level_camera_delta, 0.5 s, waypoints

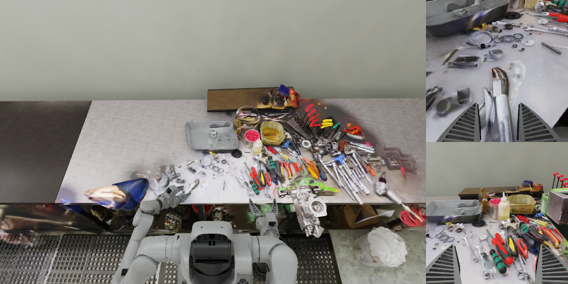R 241 1227 406, -1 37 93, 100 2 0, 119. L -192 1397 526, 49 67 55, 75 0 -66, 58. Camera 1429, -1 84 53, 100 2 0

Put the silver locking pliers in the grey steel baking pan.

L504511507500499500501
